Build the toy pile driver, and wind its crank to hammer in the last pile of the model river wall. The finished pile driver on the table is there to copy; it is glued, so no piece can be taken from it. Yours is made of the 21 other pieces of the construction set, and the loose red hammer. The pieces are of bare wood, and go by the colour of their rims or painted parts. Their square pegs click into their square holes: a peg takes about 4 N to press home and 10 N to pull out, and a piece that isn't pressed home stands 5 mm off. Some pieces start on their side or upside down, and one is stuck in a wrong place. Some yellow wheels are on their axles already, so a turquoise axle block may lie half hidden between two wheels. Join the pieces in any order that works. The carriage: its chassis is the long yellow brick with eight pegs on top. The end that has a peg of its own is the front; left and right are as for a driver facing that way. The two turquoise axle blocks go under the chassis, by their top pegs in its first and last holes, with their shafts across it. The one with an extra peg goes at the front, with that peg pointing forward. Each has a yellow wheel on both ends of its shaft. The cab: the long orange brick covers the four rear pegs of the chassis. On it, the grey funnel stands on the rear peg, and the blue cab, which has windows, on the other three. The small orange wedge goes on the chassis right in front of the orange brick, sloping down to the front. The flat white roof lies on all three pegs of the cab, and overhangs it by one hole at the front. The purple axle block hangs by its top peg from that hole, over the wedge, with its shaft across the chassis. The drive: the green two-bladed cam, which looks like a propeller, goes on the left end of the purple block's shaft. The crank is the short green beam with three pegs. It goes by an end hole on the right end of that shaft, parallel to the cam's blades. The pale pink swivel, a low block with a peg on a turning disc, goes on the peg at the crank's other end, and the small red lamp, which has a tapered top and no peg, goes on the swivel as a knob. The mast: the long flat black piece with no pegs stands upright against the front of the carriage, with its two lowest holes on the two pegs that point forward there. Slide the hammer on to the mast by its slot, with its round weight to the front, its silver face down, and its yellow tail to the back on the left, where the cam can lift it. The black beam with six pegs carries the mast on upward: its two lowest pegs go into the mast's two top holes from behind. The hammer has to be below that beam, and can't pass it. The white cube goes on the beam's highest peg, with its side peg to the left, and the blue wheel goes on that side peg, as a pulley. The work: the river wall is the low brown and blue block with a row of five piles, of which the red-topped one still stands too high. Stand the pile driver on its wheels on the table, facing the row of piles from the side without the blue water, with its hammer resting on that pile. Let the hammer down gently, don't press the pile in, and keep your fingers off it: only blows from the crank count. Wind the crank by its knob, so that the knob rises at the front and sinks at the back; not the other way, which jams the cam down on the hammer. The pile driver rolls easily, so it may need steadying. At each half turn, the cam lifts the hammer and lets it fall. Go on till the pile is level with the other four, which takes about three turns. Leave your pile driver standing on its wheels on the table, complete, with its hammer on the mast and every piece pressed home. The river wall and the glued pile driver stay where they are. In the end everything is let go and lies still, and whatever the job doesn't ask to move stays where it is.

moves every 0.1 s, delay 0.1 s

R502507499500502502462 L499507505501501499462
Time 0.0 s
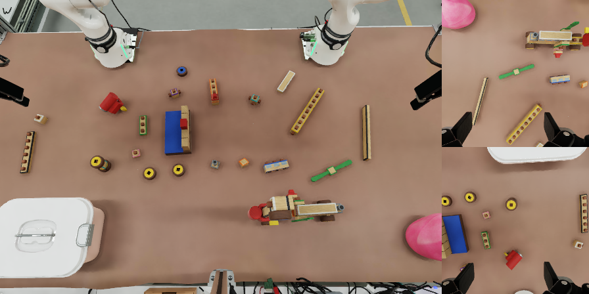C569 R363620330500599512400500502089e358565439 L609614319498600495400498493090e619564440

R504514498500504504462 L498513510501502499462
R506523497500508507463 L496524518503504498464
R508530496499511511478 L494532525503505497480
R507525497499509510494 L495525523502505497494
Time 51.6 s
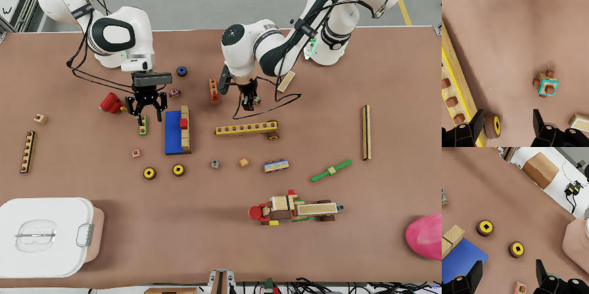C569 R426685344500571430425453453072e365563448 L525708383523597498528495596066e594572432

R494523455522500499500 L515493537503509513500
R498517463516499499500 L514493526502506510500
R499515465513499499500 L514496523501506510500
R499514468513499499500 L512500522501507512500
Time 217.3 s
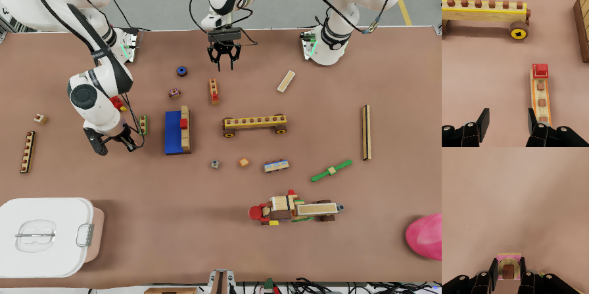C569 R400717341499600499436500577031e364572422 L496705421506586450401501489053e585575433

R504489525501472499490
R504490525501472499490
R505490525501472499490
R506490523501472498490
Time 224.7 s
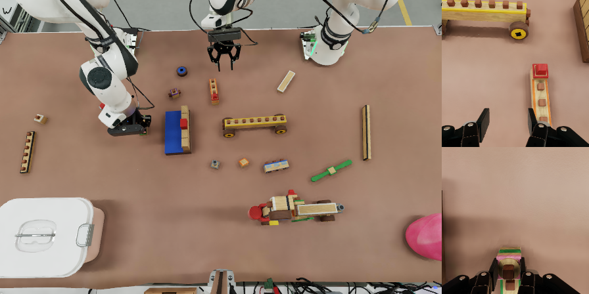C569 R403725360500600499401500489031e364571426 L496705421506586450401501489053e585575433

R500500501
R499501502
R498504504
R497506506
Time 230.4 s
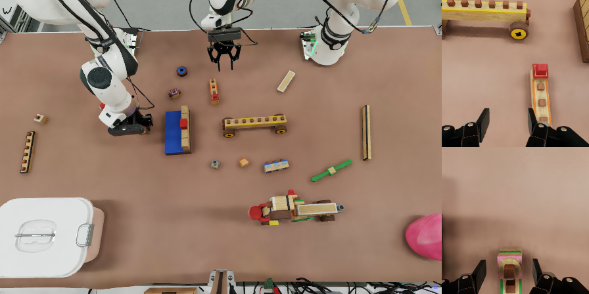C569 R403726361501600499401501488063e364571425 L496705421506586450401501489053e585575433

R499473502501500500500
R500464502502500501500
R508459504504500502488
R517458505505500502488
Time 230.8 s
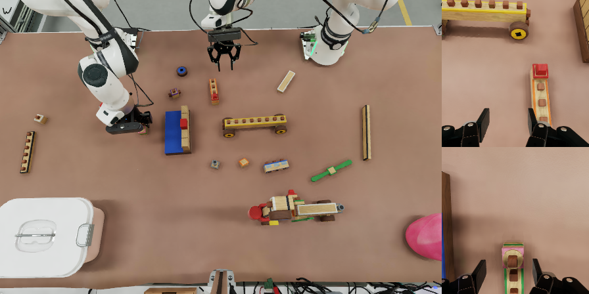C569 R404718362501600503401501489063e365568432 L496705421506586450401501489053e585575433

R519466503504499502488
R526472503505499501500
R531477505506500501500
R537479506507500500500
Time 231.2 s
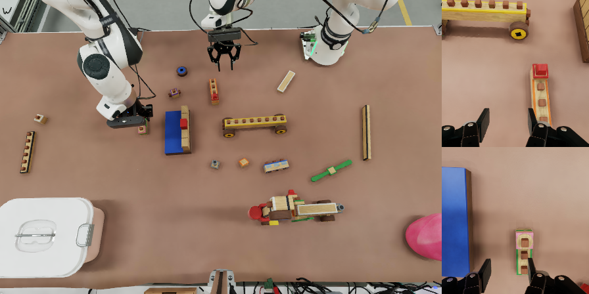C569 R411708365498600509401499487051e367565439 L496705421506586450401501489053e585575433

R543480506507501500500
R547482506506502500500
R548484506506503501500
R550489506507503500500
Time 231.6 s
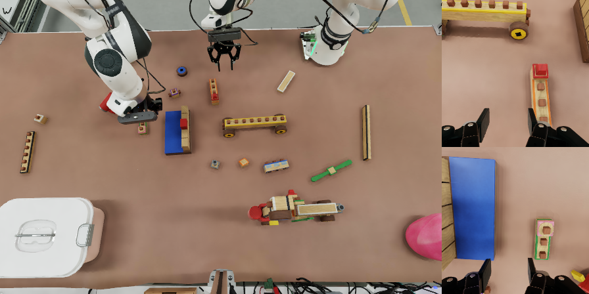C569 R421702369497599514401499486051e368565440 L496705421506586450401501489053e585575433

R551493506507503500500
R548497504507503500500
R549500503508503500500
R550501503508503500500
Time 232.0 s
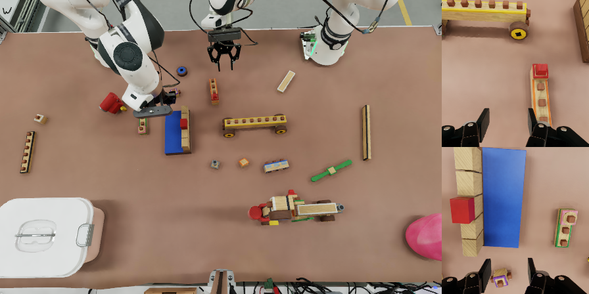C569 R435696374496598520401499485051e371567437 L496705421506586450401501489053e585575433

R545502500507503500500
R546504500507503501500 L494502498
R547505501506503501500 L488504497
R540507498505503502500 L487505497
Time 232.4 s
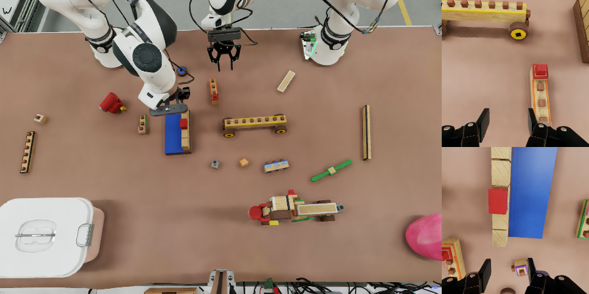C569 R448694378497596527401501486051e373570430 L495705421506586449401500489053e584575433

R542509498505503502500 L479509498
R542511498505503503500 L473513498
R534512495504503503500 L475514498
R536515495504502503500 L473517497
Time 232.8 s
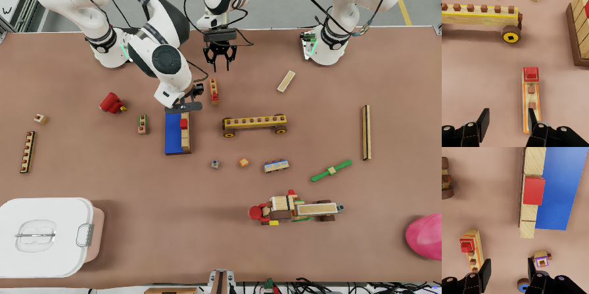C569 R459693382498594533401502486051e376573425 L491705420505585448401500490053e582577432

R538517496504502504500 L471519496503499499500
R530516493503502504500 L477516497
R533520494504502504500 L482518496
R535523495504502504500 L488520494
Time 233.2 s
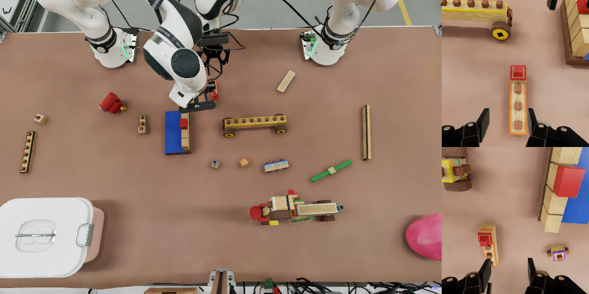C569 R469694386497592539401503486051e381578419 L484708418506586449401500489053e576582428

R537529498505502505500 L493522492
R536533499505503505500 L496522491
R528534496504503505500 L496519494
R518536493503503505500 L496513498
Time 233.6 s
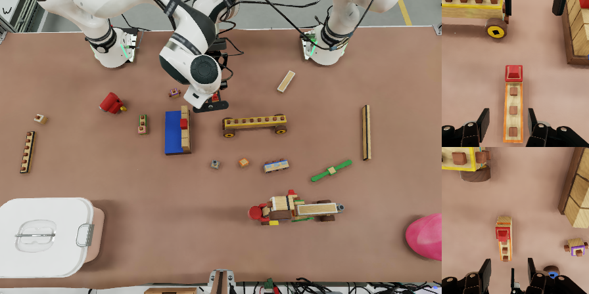C569 R480696391497589545401503486051e386585413 L483713415507586449401501489053e573586426

R510536491502503505500 L495508501
R505534490501503505500 L494505503
R503532490500502505500 L495504503
R501528489499502505500 L495504502
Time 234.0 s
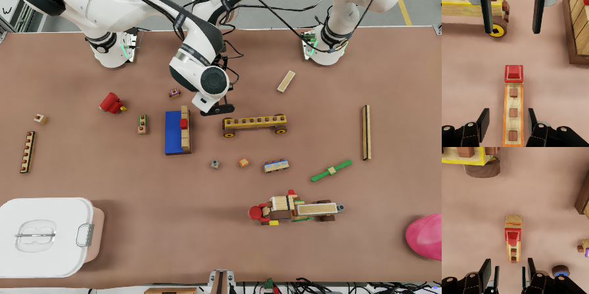C569 R484702393496586551401504486051e390591409 L483715415507586449401502488053e572587425

R500526489498502505500e512515494 L496505502
R498526489497502505500e510513496 L497504501
R498526490496502504500 L499504501
R498526492497502503500 L499502500
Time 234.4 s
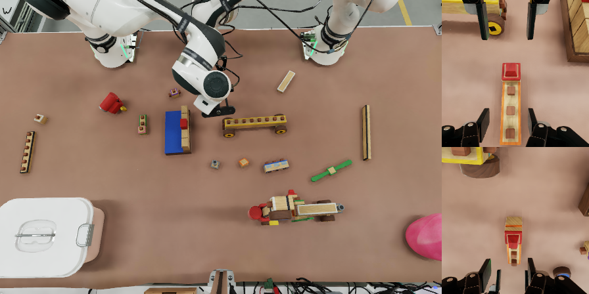C569 R484705394495586551401503486051e391593408 L482715415507586450401501489053e572588425

R498526492497503503500
R498526490497503503500
R498525489497503503500
R499523489497503502500
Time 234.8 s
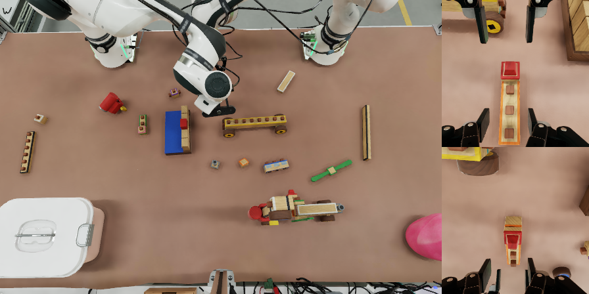C569 R484706395494585552401502485051e392594408 L481716415506587451401501489053e572588424

R499522489496503502500
R500522488496503502500
R499521488496503502500
R498519490497503503500
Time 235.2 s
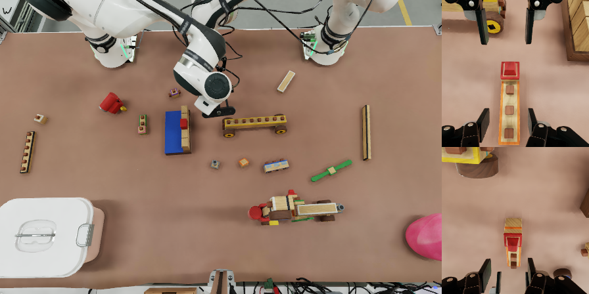C569 R484707394495586551401502486051e392594408 L481716415506587451401501489053e572588424

R499514493498502502500
R500508496
R501501497
R501497498
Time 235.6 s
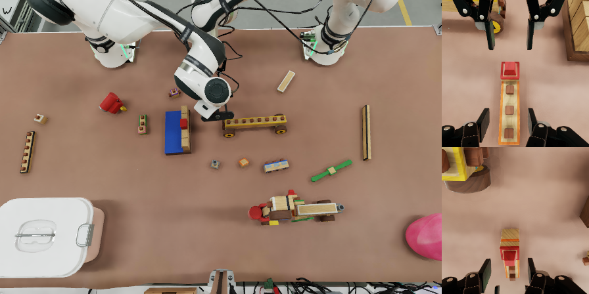C569 R483712393494586550401500489051e393596407 L481716415506587451401501489053e572588424

R501496498
R501496499
R500497500
R499498501
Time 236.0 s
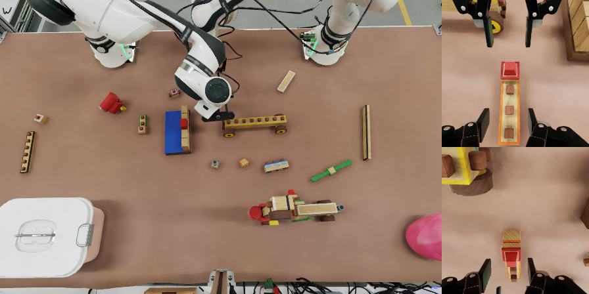C569 R484712392495587549401500489051e393596407 L481716415506587451401501489053e572588424

R498499501
R497499501
R497499501
R498499501
R498499501
hold
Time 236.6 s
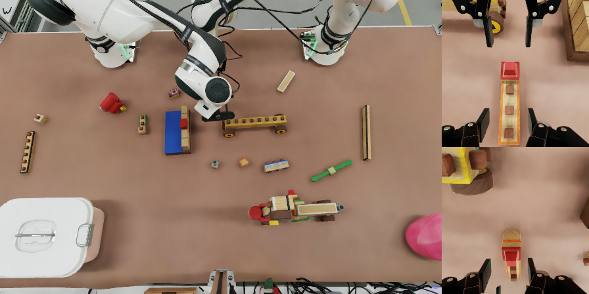C569 R484712392494587550401500489051e393596407 L481716415506587451401501489053e572588424

hold
hold
R499503502500500500512 L501503498500499500512
R499507504500500500512 L502507496500499500512
R498513508500500500512 L502513492500500500511
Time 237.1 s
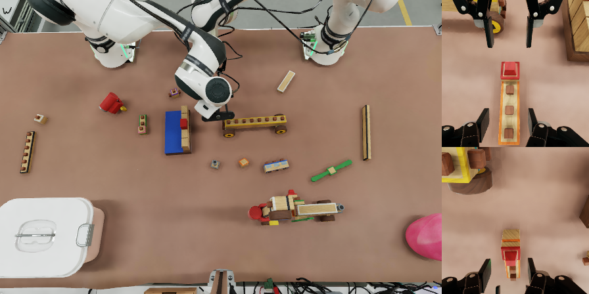C569 R484712392494587550401500488062e393596407 L481716415506587450401501488065e572588424

R498519512 L503519490
R499524514 L503525489
R501526514 L503528490
R502523511 L501526494
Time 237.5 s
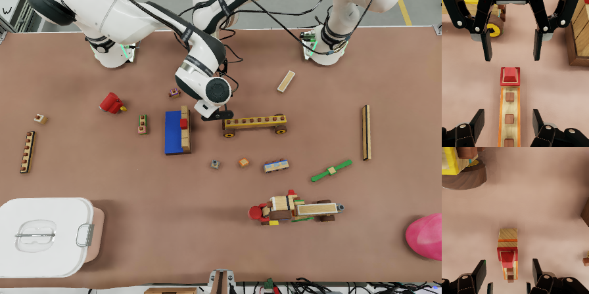C569 R483715395493586550401499488063e393597406 L482718412506586449401500489065e572589424

R502521509 L500524495
R502519506 L499521496
R502518505 L497518496
R502516505 L497516497
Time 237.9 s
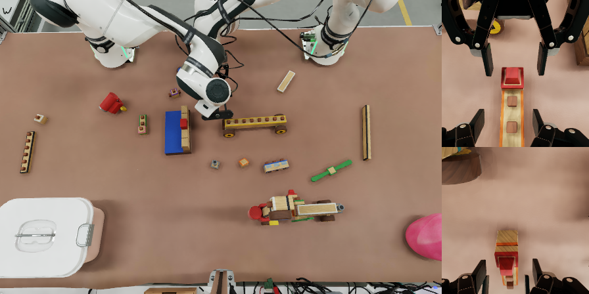C569 R482719398493586551401499488063e394598406 L483723410506586450401501489065e571591422

R503516505 L496516497
R503516505 L496517496
R503515504 L496516497
R502514503 L495515497
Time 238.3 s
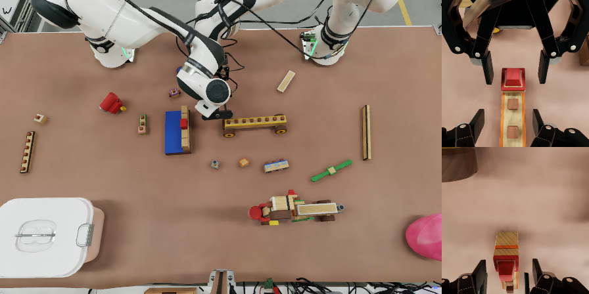C569 R482721399493586551401499488063e394598406 L484725408506586450401501489065e570592421

R502511502 L495513499
R502510501 L494511500
R503509500 L494510500
R503508500 L494510500
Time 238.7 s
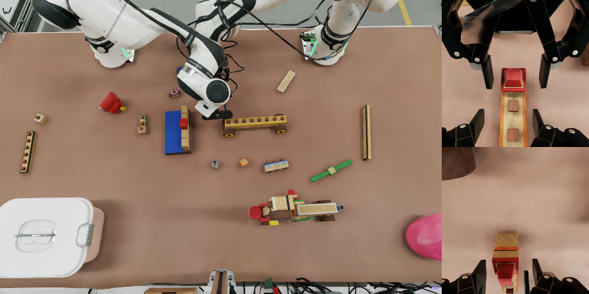C569 R482722400493586551401499488063e394599406 L484726408506586450401501489065e570593421

R503508500 L495510500
R502507501 L495509501
R501505501 L497507501
R500503501 L497504501
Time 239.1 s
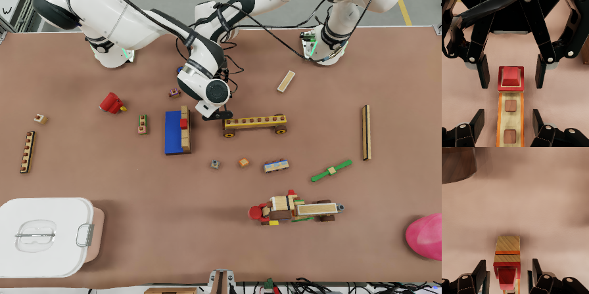C569 R483724400494586550401500488063e394599406 L483728408506587451401501489065e569594420

hold
L500498499
L501496499
L502497499
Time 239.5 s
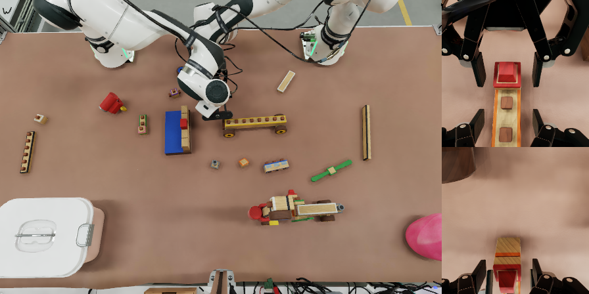C569 R483725400494587550401500488063e395599405 L482729408506587451401501489065e568595420

L502497499
L502497499
L502497499
L502497499
L502497499
R500499499500500500460 L502497499499500500460
R500499499500500500460 L502497499499500500460
R500499499500500500460 L502497499499500500460
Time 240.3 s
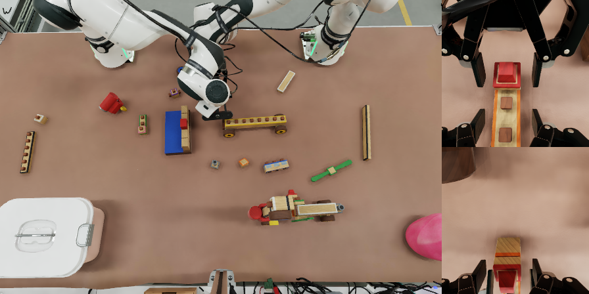C569 R483725400494587550401500488055e395599405 L482729408506587451401501489055e568595420

R500499499500500500460 L502497499499500500460
R500499499500500500468 L502497499499500500468
R500499500500500500468 L502497499499500500469
R500499499500500500468 L502497500499500500469
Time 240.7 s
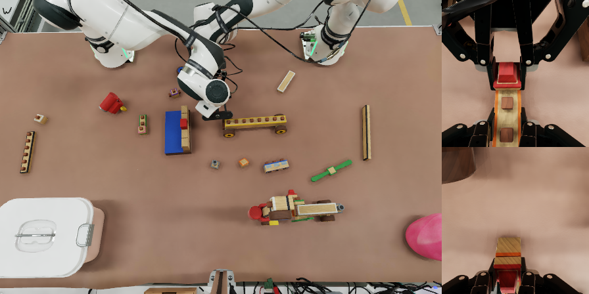C569 R483725400494587550401500489032e395599405 L482729408506587451401501489033e568595420

L502497500
L502497500
L502498500
L501498500
hold
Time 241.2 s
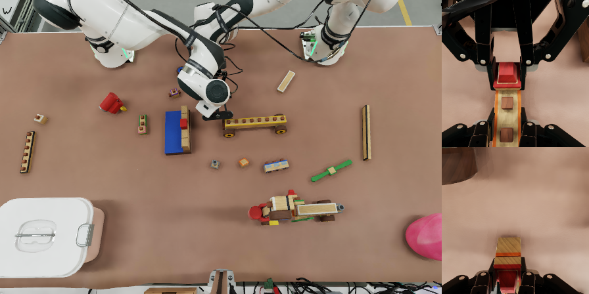C569 R483724400494587549401500489032e395599406 L482729408506587450401501489033e568595420

R498501501
R498501501
R498501501
R498501501
R498501501
R498501501
R498501501
R498501501
R498501500
R498501500
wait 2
L502502501
L503505501
R499500500 L505507502501500499490
R500498499 L506510502
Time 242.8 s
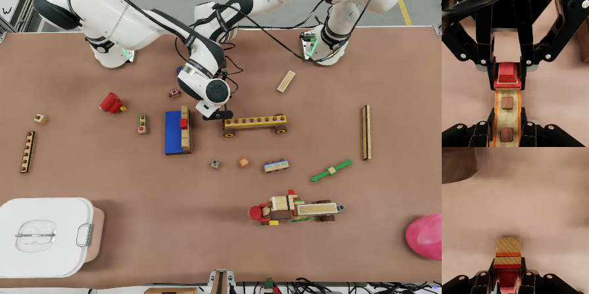C569 R483724400494587550401500489032e395599406 L482729408506586450401500489032e568595420

R501497499 L507511502
R501495499499499500490 L508513503
R502493498 L508513503502500498490
R503491498 L508514503502500498490
R504489498 L508514503502500498490
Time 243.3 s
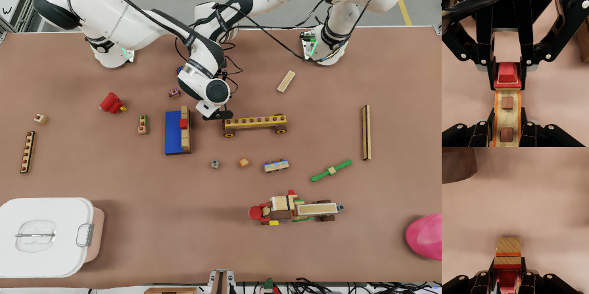C569 R483724400494587549401500489032e394599406 L482729408506586449401500489032e568594420

R504486498499499499490 L508514503502500498490
R504484498 L508513503502500498490
R504481498 L507512503
R503478498 L506509502
R502475499 L504507502
R501472499 L503504502502500499490
R500470501 L501503502
R500469502500499500490 L501504503
R500469503 L501505504
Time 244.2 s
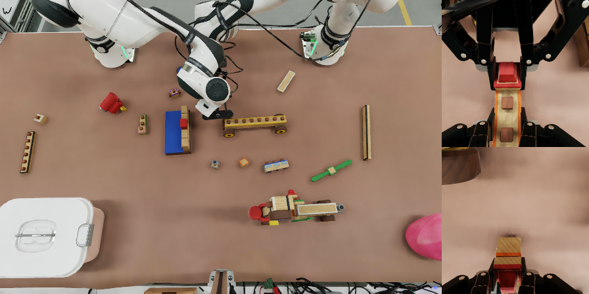C569 R483722399494587549401500488032e394598406 L482727407505585448401500489032e569594421

R501472504 L502508505503500499490
R502475505 L503510506504500499490
R502477506 L503512507504500498490
R502477506 L504513507504500498490
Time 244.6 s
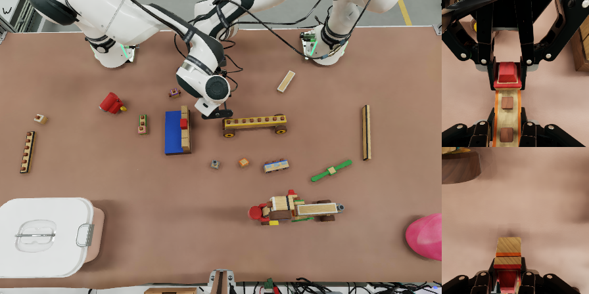C569 R483720398493588548401499488032e394596407 L482725406505585447401499489032e569593422

R502479506 L504514507504499498490
R503482506 L504516508505499498490
R504487505 L505518508505499498490
R505492505 L505521508506499498490
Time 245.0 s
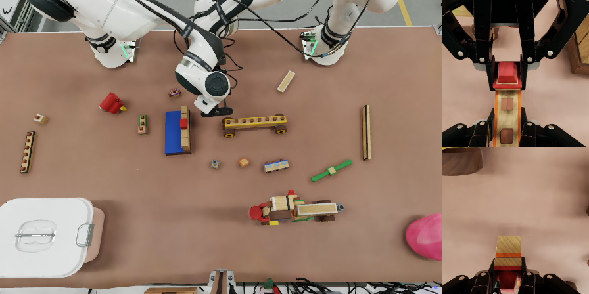C569 R482716399493588548401499487032e393594408 L481723406504584446401498489033e569592422

R505496504 L506523509506499498490
R505498503502502499490 L505523509507499498490
R504500501 L505523508507499498490
R504500500 L504522508507499498490
